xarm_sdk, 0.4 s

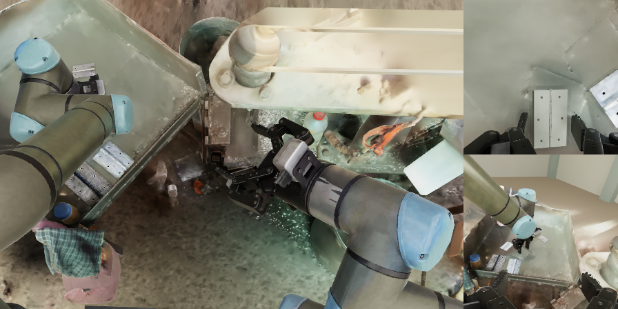R 323 5 376, 53 69 -50, 83 -55 11, 86. L 522 398 21, 0 0 -100, -96 -29 0, 55. Camera 80 -1 990, 36 2 -93, 3 -100 -1
right.set_servo_cartesian([322.6, 4.5, 376.1, 168.1, -59.2, 66.4])
right.set_gripper_position(839)
left.set_servo_cartesian([521.7, 398.5, 20.7, -179.9, 0.0, -73.1])
left.set_gripper_position(529)

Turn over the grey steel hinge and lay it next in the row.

right.set_servo_cartesian([322.6, 4.6, 376.0, 168.0, -59.3, 66.4])
right.set_gripper_position(837)
left.set_servo_cartesian([520.8, 398.5, 12.0, -180.0, 0.0, -73.1])
left.set_gripper_position(532)
